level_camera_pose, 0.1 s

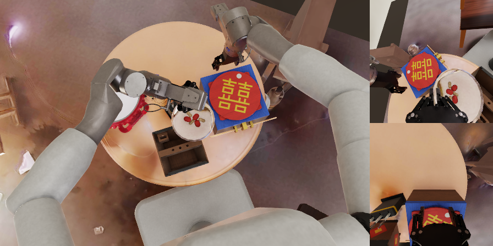R 140 1026 447, -1 100 3, 96 0 28, 60. L 46 923 289, 69 72 0, -30 29 -91, 6. Camera 1176, 0 97 24, 100 0 0
R535756362499600503596500528060 L512731322569572500470529409006

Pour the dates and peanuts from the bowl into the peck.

R535756362499600503596500529060 L510729318571570511471543415000
